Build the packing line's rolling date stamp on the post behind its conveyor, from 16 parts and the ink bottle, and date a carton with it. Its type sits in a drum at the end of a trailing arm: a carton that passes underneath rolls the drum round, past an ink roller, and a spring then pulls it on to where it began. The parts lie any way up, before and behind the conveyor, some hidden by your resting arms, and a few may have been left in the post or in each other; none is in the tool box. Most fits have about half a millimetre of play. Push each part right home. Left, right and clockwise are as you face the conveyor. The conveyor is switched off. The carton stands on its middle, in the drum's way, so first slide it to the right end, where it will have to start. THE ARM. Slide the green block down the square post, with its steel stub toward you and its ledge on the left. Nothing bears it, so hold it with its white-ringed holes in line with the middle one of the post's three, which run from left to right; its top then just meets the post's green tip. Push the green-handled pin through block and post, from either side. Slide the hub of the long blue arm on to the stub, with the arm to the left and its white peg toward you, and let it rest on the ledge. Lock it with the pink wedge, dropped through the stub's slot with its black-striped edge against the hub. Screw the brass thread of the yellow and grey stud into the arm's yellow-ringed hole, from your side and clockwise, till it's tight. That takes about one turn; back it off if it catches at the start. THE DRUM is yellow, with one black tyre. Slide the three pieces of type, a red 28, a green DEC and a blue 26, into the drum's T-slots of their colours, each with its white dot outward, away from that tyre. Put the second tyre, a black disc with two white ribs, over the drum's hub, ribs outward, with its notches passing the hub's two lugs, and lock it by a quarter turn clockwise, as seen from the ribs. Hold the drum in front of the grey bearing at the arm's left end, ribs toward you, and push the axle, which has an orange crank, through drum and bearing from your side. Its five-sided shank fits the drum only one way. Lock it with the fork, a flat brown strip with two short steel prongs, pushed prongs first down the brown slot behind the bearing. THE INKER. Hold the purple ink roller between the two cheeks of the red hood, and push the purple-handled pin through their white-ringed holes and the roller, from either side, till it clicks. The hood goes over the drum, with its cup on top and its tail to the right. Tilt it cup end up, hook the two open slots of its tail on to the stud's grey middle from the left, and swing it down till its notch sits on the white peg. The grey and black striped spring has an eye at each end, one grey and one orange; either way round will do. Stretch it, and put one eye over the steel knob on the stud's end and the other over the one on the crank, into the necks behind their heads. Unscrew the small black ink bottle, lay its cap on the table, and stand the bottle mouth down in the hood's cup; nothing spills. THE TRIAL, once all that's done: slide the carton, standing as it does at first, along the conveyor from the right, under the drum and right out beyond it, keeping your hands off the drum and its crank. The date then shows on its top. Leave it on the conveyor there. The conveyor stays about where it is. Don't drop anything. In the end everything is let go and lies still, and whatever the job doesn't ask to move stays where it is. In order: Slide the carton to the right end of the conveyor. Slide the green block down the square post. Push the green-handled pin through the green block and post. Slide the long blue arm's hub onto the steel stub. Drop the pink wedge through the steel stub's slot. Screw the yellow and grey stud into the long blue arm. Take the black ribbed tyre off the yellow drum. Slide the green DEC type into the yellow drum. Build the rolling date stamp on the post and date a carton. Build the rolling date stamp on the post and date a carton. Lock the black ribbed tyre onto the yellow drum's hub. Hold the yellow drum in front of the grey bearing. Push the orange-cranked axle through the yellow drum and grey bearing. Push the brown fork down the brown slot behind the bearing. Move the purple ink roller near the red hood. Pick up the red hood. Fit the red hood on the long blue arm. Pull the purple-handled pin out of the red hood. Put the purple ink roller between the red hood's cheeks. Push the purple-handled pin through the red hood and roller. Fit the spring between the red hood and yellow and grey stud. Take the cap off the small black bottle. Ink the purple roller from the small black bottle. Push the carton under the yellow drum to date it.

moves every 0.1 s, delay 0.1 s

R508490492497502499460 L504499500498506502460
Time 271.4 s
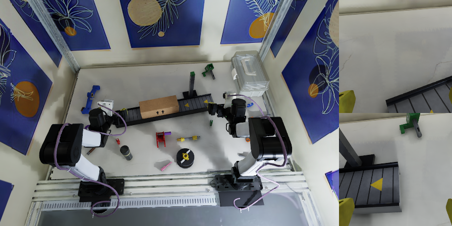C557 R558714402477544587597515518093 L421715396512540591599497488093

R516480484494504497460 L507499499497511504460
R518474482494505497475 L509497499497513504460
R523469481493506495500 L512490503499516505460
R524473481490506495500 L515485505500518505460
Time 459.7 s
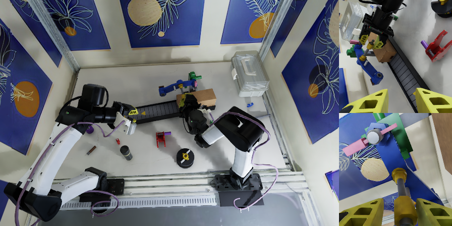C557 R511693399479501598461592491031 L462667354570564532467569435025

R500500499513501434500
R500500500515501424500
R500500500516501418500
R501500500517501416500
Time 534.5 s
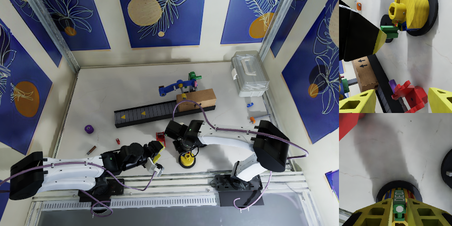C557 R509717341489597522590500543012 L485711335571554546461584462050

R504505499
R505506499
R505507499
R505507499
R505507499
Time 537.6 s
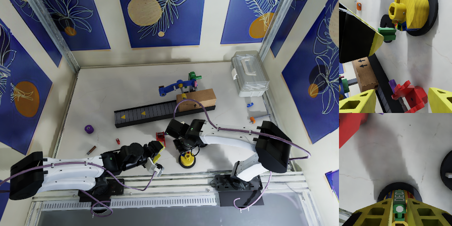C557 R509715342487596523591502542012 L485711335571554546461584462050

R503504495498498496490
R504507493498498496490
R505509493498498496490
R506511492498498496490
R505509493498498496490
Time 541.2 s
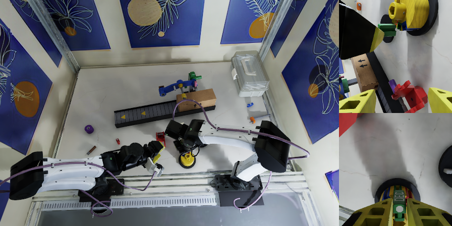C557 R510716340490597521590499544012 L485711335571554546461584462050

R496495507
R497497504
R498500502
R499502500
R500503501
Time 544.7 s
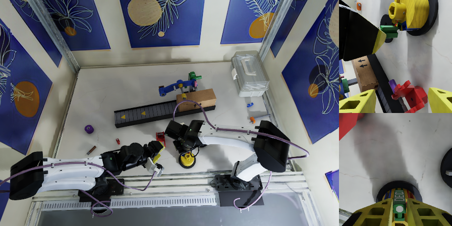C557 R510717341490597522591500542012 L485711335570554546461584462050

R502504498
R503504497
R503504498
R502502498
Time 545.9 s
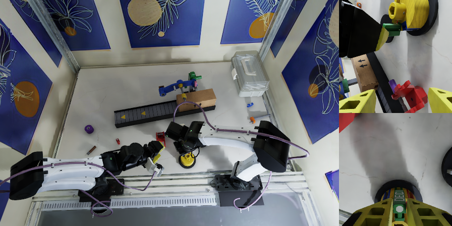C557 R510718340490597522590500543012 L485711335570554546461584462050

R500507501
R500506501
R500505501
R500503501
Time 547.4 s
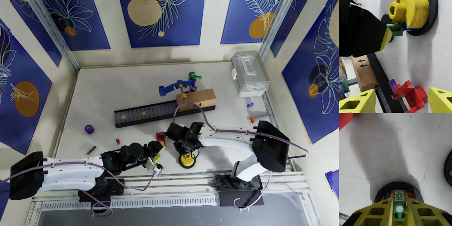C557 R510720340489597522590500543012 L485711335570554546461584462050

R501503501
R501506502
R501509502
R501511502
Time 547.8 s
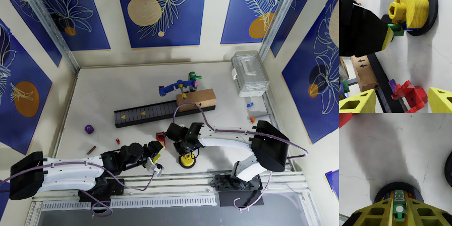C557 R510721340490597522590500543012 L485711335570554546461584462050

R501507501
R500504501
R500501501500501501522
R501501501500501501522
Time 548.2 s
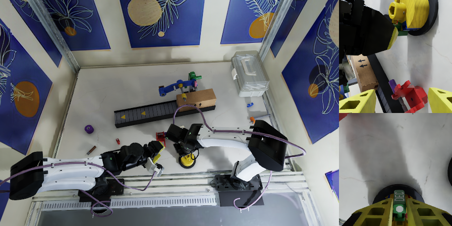C557 R510723340490597522590500544014 L485711335570554546461584462050

R501501501500501500518
hold
hold
hold
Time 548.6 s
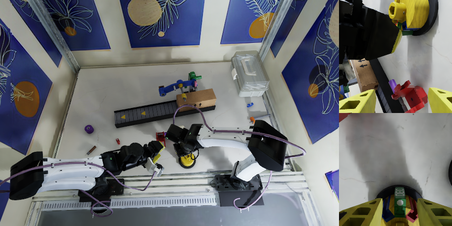C557 R510723340489597522590500544033 L485711335570554546461584462050

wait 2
R502494498
R502489496
R502483495499500500500
R502477495
R500477497
R498479498
R498483498
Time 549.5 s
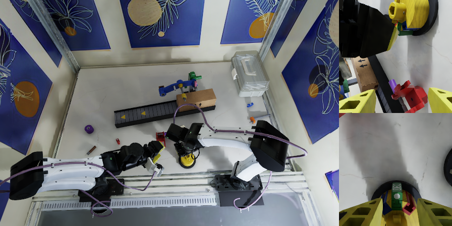C557 R511721340491597521590499544033 L485711335570554546461584462050

R498486498
R497486498
R496486499501500503500
R496487499501500503500
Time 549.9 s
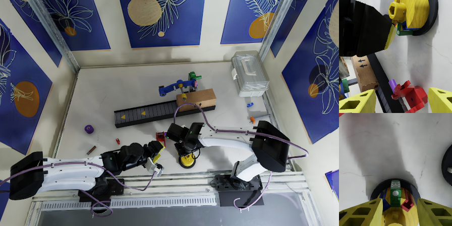C557 R511720340491597521590499543033 L485711335570554546461584462050

R497492498
R499497498
hold
hold
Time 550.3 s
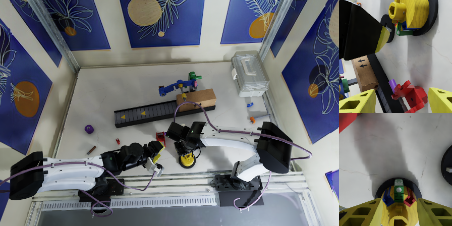C557 R511717339489597522590500543033 L485711335570554546461584462050

hold
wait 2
R511495506501503502500 L495490508498496503500
R523488512501506504500 L491479516496493505500
R530486515501507505500 L489472519495491506500
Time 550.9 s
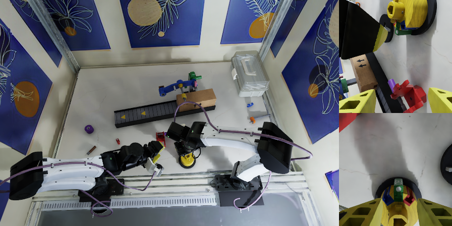C557 R511716340488597523591502542033 L485710336569555547460583461050

R539488515501507504500 L487472520493490506500
R542494511500505502500 L482483515490490509500
R544495510499504501500 L478491514487489511500
R533499506 L483496508489492509500
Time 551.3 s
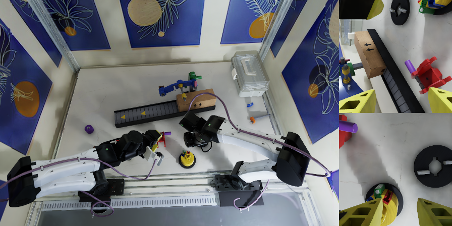C557 R521708347483594529595508531033 L482699344562558553463581454050

R531498506500500500500 L483499507488492508500
R533498506500500500500 L482504506487491509500
R539495510502503501500 L479501510486489509500
R530498507 L485500506488492506500
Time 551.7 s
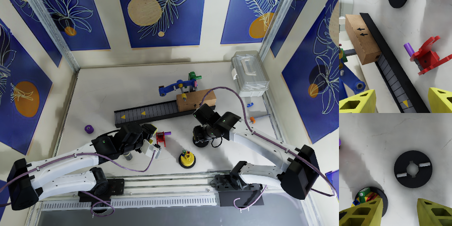C557 R531703352482592534597510524033 L476696349552566554463575445050

R528499505502500500500 L484500505488491506500
R530499506502500500500 L482502504486491506500
R537495510503503501500 L479501506485489506500
R527497507 L484501503488492505500
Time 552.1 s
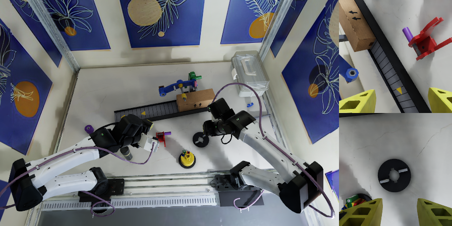C557 R542698356483590541598511517033 L471694353543573554465568436050

R524496507503499500500 L484503500487492505500
R524493510505499500500 L482505500486491505500
R531486515508502501500 L478503503485489505500
R523488512507500501500 L483503501488491504500
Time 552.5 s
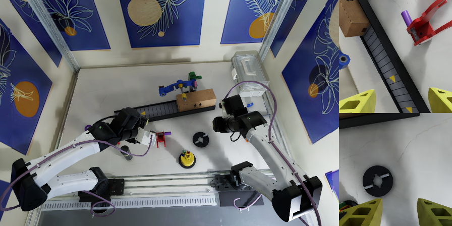C557 R552696359486588545599510510033 L466693356534578552469561427050

R521485514508499500500 L483505498487491504500
R523481516509499499500 L482507497486491504500
R531477520512501498500 L478506500485488504500
R522480517510500498500 L483505498487491503500
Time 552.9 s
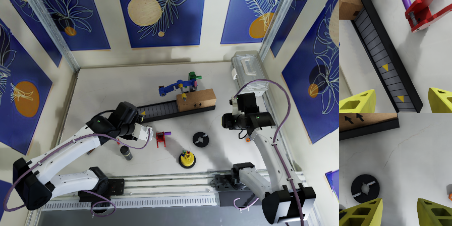C557 R562692362491586551600509503033 L460693358526583549475555420050

R522480518511499497500 L483506496487491503500
R525477521512500497500 L482508495486490503500
R534474525514502496500 L478508496484488503500
R525478523513500496500 L484507495487491502500
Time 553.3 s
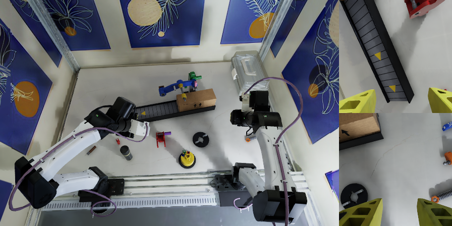C557 R571688365496583556600507496033 L454694360519588545482548414050

R524478526513499494500 L482508493485489502500
R527477528513500493500 L478510492484488502500
R528476528513502494500 L479510493484488502500
R519480524511500495500 L476513491482486502500
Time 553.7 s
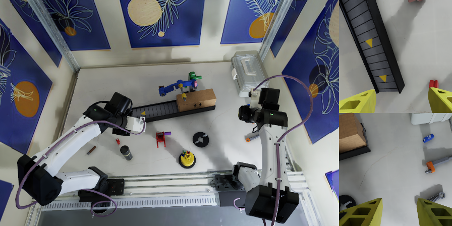C557 R580684368503579561600503491033 L447695361512591539492540409050

R509486519509497496500 L474515488481484502500
R505489516508496497500 L469519487479481502500
R504490515507497498500 L468522485478480502500
R504491515507497498500 L472525483478481501500
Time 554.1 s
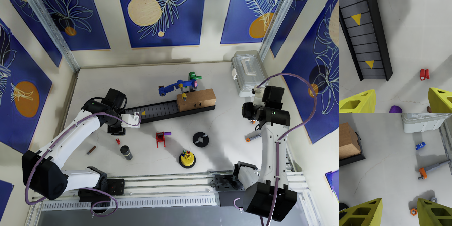C557 R582682370506577564599501490033 L438699361504596529507528404050

R504491514507497498500 L476526481479483500500
R503492513506497498500 L482524480482485499500
R502494510505498499500 L486524479483488499500
R501496507503499499500 L490525477484490499500
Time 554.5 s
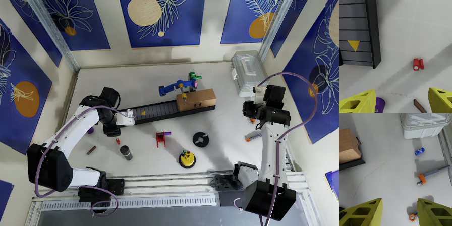C557 R583680372505574567600500492033 L430705361499598518523518404050

R501498503 L492524478484492499500
L494521480486493499500
L496518482488494498500
L497517482488495498500
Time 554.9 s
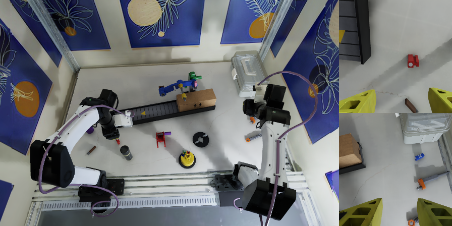C557 R583679374505572569600500493033 L427709359498599512530512405050

L497517483489495498500
L497517485489495498500
L498516485490495498500
L500513487491496498500
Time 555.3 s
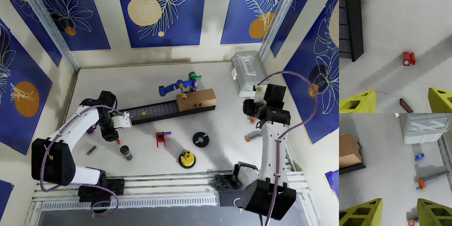C557 R583679374505572569600500493033 L426712357498600507533508406050

L501510487492497498500
L502509488492497498500
L502509488492498498500
L502509488492498498500
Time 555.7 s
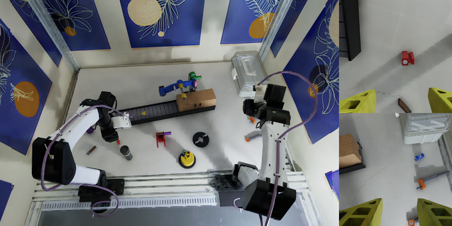C557 R583679374505572569600500493033 L425713357498600506534506406050

L501507490494498499500
L501504492496498499500
L500501494497499500500
L500501495
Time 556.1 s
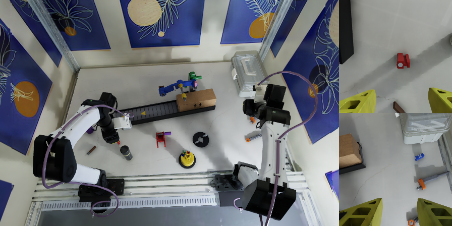C557 R583679374505572569600500493033 L426714356499600503536503407050

L499500495
L499500496
L499500496
L499500497
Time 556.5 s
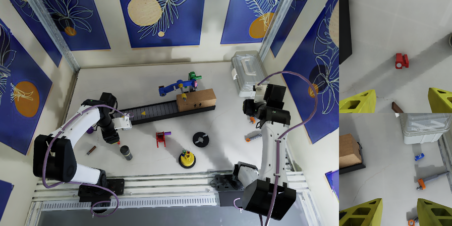C557 R583679374505572569600500493033 L426715355500600502536502407050

L499500498
hold
hold
hold
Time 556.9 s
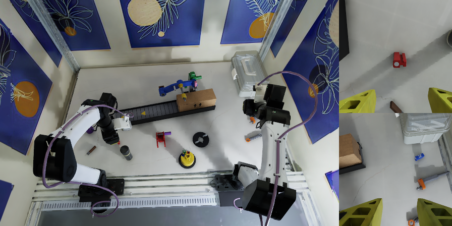C557 R583679374505573569600500493033 L426715355499600500536501407050

hold
L500500501499493500500
L500500502498486501500
L500499503497479501500
L500497505497475502500
L500494509498474502500
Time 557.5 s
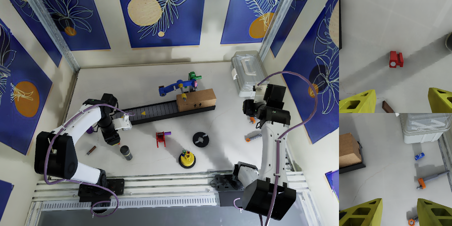C557 R583679374505573568600500493033 L426716353498600495547497412050

L500493510499473502500
L499494509499473502500
L499494508498472502500
L499494508498472502500
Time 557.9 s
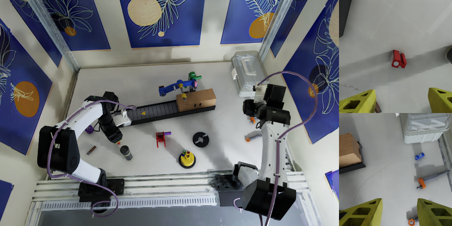C557 R583679374505573568600500493033 L425716354498600491567495426050

L500494508498472502500
L501494507498472502500
L501494507497472501500
L501494507497472501500
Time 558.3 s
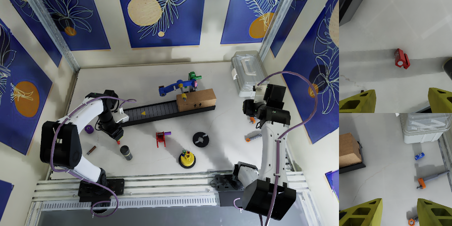C557 R583679374505573568600500493033 L425716355498599486584495446050

L501495507497472501500
L501495507497472502500
L501495507497472502500
L501495507497472502500
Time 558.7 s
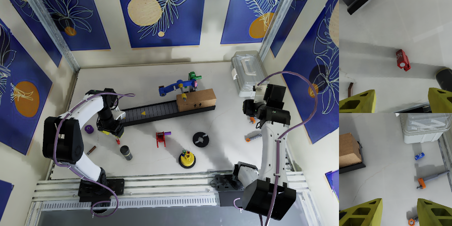C557 R583679374505573568600500493033 L425716356500598482595494470050

L501495506497472502500
L501495506497472502500
L501495506497472502500
L501495506497472502500
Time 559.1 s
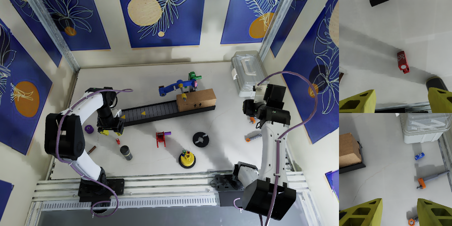C557 R583679374505573568600500493033 L425717357503598478600496496050

L501495506496472502500
L501495506496473502500
L501495507496473502500
L501495505498480501500
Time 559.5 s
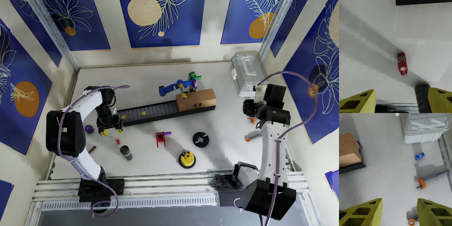C557 R583679374505573568600500493033 L425717358507597476598499522050

L501495504499487501500
L501495503500493500500
L501495503500496500500
L501495503
